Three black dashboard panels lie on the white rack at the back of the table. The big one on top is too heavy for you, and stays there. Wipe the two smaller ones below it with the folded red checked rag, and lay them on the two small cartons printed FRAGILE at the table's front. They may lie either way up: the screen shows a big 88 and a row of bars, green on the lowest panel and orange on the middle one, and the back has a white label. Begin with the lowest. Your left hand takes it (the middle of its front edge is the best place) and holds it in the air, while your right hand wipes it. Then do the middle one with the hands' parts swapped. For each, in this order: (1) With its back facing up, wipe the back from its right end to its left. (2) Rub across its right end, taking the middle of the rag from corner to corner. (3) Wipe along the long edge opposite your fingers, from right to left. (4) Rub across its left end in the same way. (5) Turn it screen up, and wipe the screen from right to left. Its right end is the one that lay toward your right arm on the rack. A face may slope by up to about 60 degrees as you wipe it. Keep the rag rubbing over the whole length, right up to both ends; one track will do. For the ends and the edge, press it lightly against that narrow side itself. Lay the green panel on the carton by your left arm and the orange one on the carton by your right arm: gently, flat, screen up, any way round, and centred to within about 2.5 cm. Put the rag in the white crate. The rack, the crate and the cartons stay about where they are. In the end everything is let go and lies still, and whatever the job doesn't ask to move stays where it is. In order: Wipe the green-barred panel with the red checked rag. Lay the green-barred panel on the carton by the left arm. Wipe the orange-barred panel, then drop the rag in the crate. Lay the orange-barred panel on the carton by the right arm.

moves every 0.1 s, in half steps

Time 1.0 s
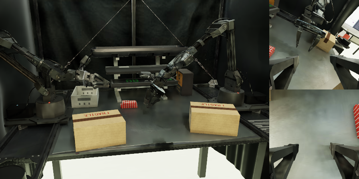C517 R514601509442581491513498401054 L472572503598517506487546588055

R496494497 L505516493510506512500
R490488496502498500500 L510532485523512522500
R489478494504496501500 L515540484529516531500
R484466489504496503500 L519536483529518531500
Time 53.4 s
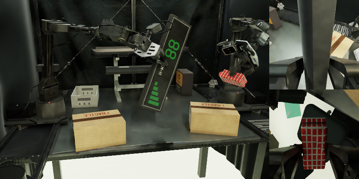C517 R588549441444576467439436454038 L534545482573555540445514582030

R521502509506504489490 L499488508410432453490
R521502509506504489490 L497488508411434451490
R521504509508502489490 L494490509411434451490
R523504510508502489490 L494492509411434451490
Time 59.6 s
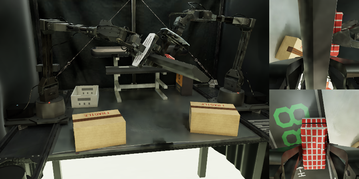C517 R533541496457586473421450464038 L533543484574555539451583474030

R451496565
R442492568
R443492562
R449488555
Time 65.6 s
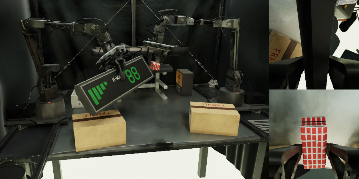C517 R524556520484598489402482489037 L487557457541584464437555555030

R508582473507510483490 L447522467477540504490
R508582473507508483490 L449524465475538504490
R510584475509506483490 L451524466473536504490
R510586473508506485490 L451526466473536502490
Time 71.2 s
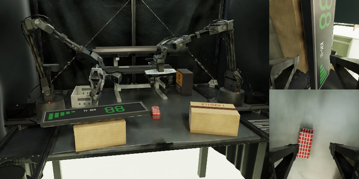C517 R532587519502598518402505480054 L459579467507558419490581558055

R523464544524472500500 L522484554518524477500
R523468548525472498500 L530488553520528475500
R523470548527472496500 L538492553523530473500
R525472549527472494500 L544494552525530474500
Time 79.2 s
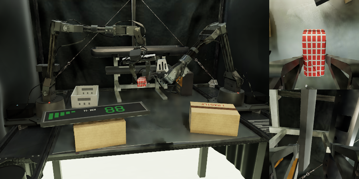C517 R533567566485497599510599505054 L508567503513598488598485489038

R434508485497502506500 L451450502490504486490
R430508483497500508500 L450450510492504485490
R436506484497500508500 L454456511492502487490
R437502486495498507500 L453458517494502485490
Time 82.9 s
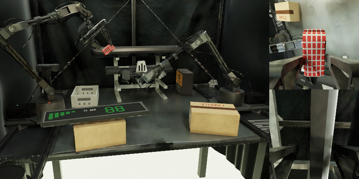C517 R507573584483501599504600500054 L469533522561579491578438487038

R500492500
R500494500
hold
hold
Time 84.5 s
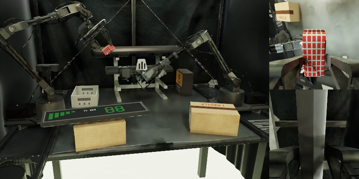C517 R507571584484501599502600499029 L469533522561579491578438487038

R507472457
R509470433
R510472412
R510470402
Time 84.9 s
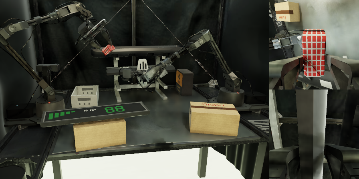C517 R509570577486502599503600499030 L469533522561579491578438487038

R507470420
R507468422500492500490
R505466420496488497490
R504466424496488497490
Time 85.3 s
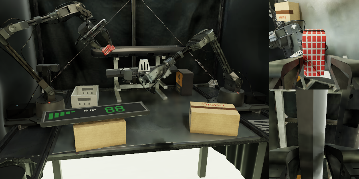C517 R510569562482505598507600496030 L469533522561579491578438487038

R501466417495482495490
R502464413493478493490
R501464419491478492490
R501464417491476492490
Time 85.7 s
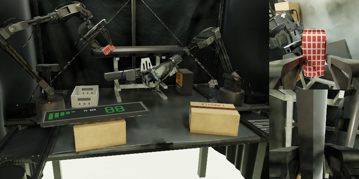C517 R510567548472513595515599491030 L469533522561579491578438487038

R502462415489474492490
R501462421489474492490
R501462419489472492490
R501460417489470492490
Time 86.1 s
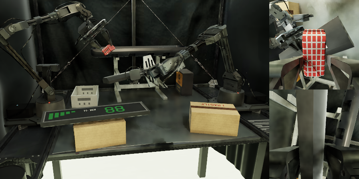C517 R510564535460523588524596486030 L469533522561579491578438487038

R502460423489472494490
R503460421489472494490 L508498503
R505458418489470492490 L515496505502502500490
R504458426489472494490 L517494505
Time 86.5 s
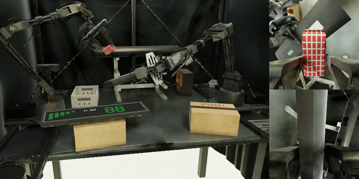C517 R511562522449534579535592483030 L471533523561579492578439487038

R503454421486470496490 L525490506504506501490
R503450419486470496490 L534488505504508501490
R501450429486474500490 L530488505504506501490
R502450425486470500490 L536490504504506499490
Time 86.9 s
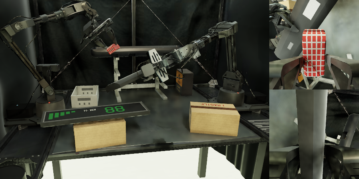C517 R512559510440543567544588482030 L476532524560580491578439484038

R503448419484466497490 L543486507506508499490
R503450432486472498490 L538488506506508499490
R506450428486470500490 L543488507506508499490
R505450422484466497490 L554486507506508499490
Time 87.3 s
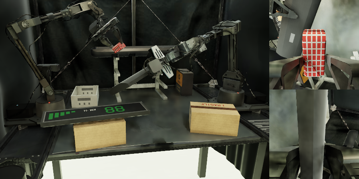C517 R513557498433552552553584484030 L483531526559580491577440479038

R502452438486472500490 L542490505506508499490
R505450434484470501490 L544492505506508499490
R508450428484464499490 L554490507508508499490
R508446424482462499490 L564494506509508497490
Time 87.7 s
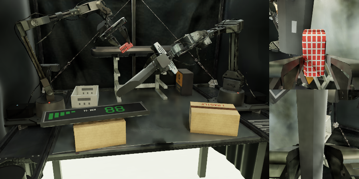C517 R514554490429559538559580487030 L491531528558581491577442474038

R510446423482462501490 L566498505509508497490
R508448437483468503490 L562506502509508497490
R506452448485472504490 L557512501509506497490
R503458468489482506490 L545518497507504497490
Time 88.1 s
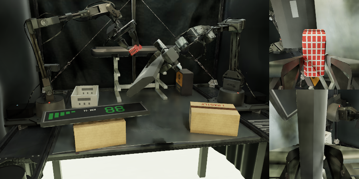C517 R517551479426565518564576492030 L503534529557581492576443469038

R501460482493492507490 L535522496
R500464490495496507490 L528520492
R497468491497496508490 L515516492
R497468491497496508490 L509516491
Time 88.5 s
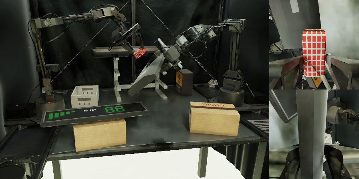C517 R517550478425565515564576492030 L508538529559581493575443468038

R497468493497496508490 L507516493
R497472493499498506490 L507516493
R499480494 L508514491
R501490496 L508512491
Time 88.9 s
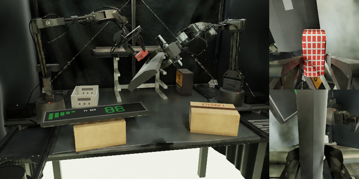C517 R516547477424563514562578492030 L510541529559581493575443468038

R500496498 L506514491
L503512492
L501508492
L499502492
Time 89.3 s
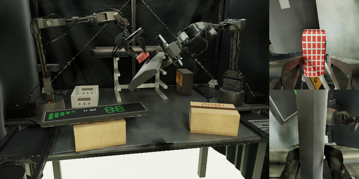C517 R516546477423563514562578492030 L511543529559581493575443468038

L497498491
L495496491
L495496491
L495496491
L497496495
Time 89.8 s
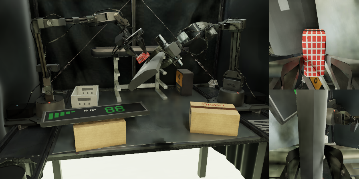C517 R516546477423563514562578492030 L511543529558581493575443467038

L496496497
L496494497
L498494500
hold
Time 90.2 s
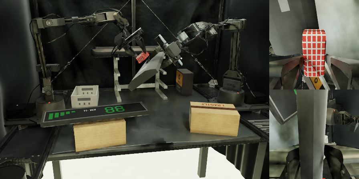C517 R516546477423563514562578492030 L511543528558581493575443467038

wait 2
L514502498502504498490
L531510497502506498490
L524510488
L511500480
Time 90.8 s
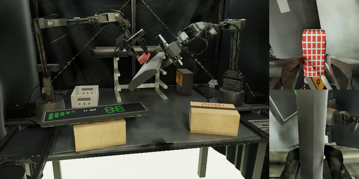C517 R516546477423563514562578492030 L513544527559581492574443464038

L499496457
L494502434
L489504419
L487506417
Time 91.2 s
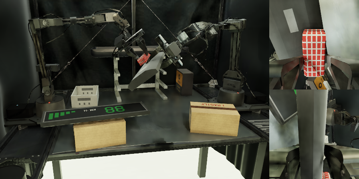C517 R516546477423563514562578492030 L512544516559580492573442465038

L487506427
L489508427
L490508425
L493512430
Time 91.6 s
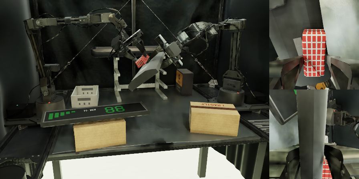C517 R517546477423563514562578492030 L510544504560580492573442465038

L492514426
L492516422
L492516424
R497500506 L490516423
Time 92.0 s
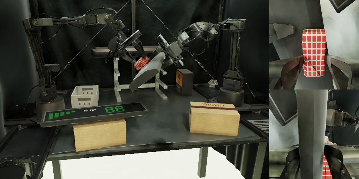C517 R517547476424563513563578492030 L509544491560579492573441465038

R497500506 L488516421
R497500506 L488516423
R497500506 L491518419
R497500504 L493520416
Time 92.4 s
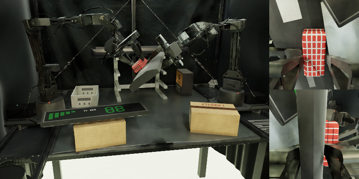C517 R517546476423563513562578492029 L506544479561579492573440466038

R499500504 L497520420
R499500504 L497514416
R497502504 L496510414
R497500508 L493506416
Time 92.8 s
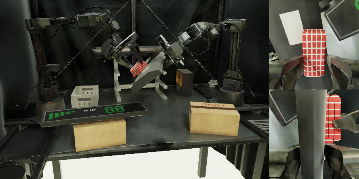C517 R517546475423563513563578493029 L505545466560580493573441466038

R494500511 L496500410
R496500510 L502496413
R497502506 L503494419
L505498420
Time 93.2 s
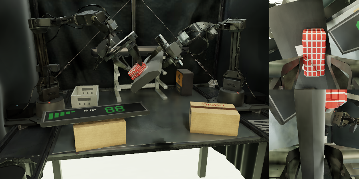C517 R516546477423562514562578493029 L504543452560580492573442465038

L509500418
R503502496 L507496422
R503502496 L505496420
L505490420
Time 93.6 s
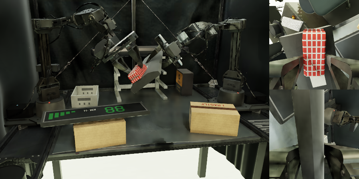C517 R516546477423562514562578492030 L504543438559580492573442464038

R503502496 L505492446
R503502494 L507496459
R505502493 L512496465
R505502493 L492470476
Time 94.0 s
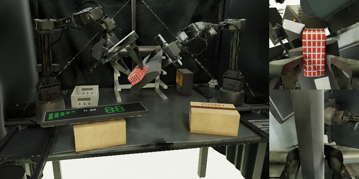C517 R516546478423563515562578492030 L504542431559581492574443464038

R505502493 L466440484
R505502495 L468440521497496495490
R505500495 L481448556491492491490
R503502494 L492462578489488490490
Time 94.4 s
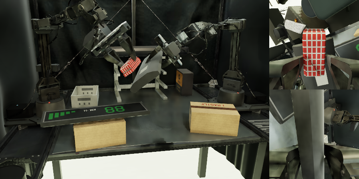C517 R516546478423563515562578492030 L498534433560579491573441466038

R503502494 L500482585491488491490
R503500496 L502494587493492493490
R503500496 L500502585493494493490
R503500496 L500502585493494493490
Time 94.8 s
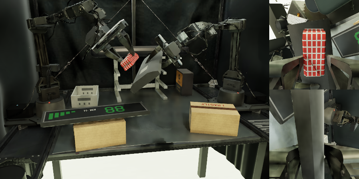C517 R516546477423563514562578492030 L497533446563577490572437470038

L502506585495494493490
L506508588495494493490
L508510588495492493490
L510510562497494495490
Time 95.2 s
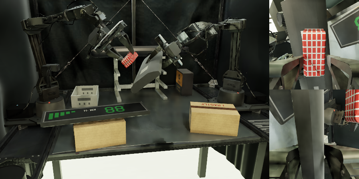C517 R516546477423563514562578492030 L497534461567573489569432474038

L512508563497494495490
L511508571495496495490
L513506585495494493490
L514506589493492493490
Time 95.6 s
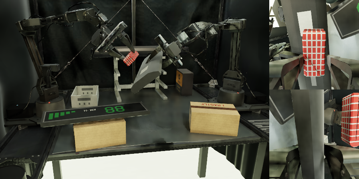C517 R516546477423563514562578492030 L498535473570570488567429476038

L514504587493492495490
L515504581493492495490
L517502582493492495490
L519500582493492495490
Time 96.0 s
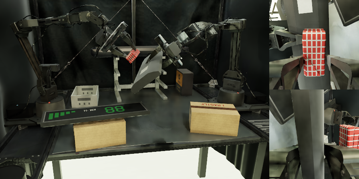C517 R516546477423563514562578492030 L499535485573567488564426479038

L519500580493492495490
L526500579493492495490
L532500580493494495490
L536502579492494497490
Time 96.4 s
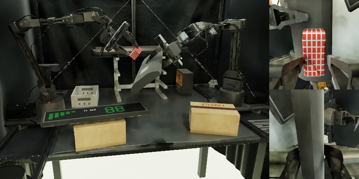C517 R516546477423563514562578492030 L502534498576564488562423482038

L538492581493492495490
L538484581491492492490
L534484576493492493490
L536480579493492495490
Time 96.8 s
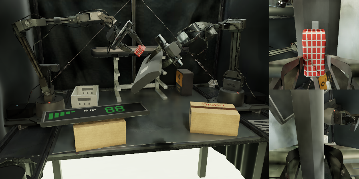C517 R516546477423563514562578492030 L508532513579561488559421486038

L538478577493494495490
L538476577493494493490
L544476576491494492490
L551474575493494493490
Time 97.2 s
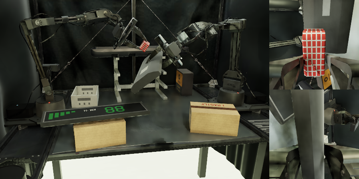C517 R516546477423563514562578492030 L514528525581557488556418489038

L555474576493494493490
L557484576495496495490
L559494576
L555502572
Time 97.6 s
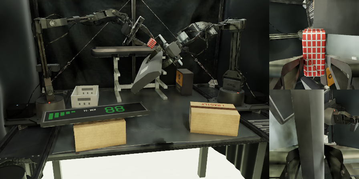C517 R516546477423563514562578492030 L524527537582556488555417492038

L558512552
L558522532
L554524517
L547518510
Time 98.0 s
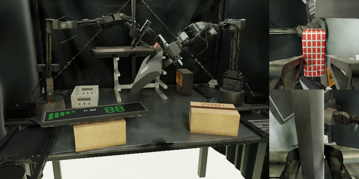C517 R516546477423563514562578492030 L532532543582556489556417493038

L536516500
L529516497
L523514496
L521516493
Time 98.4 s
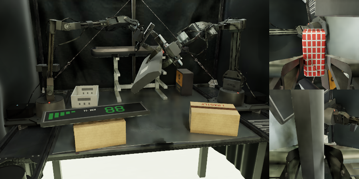C517 R516546477423563514562578492030 L536534542582556489555417492038

L519520493
L517520493
L515520494
L511516496
